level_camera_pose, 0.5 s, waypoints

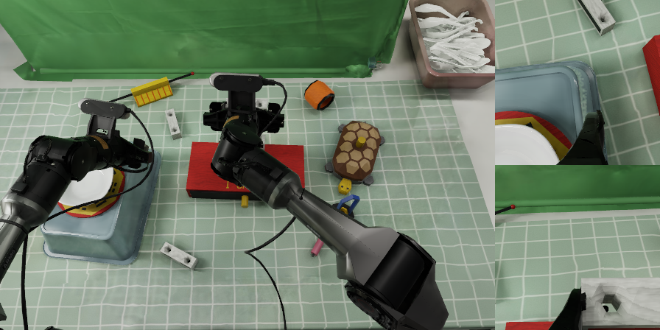R -11 596 426, 6 62 78, 100 -3 -6, 82. L -248 646 369, 12 82 56, 98 0 -21, 52. Camera 848, -1 89 45, 100 2 0
R497649357506562578600497494082 L438661342512582556598500479052

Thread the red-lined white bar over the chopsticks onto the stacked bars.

R497653357504561579600499495042 L438661342512582556598500479053
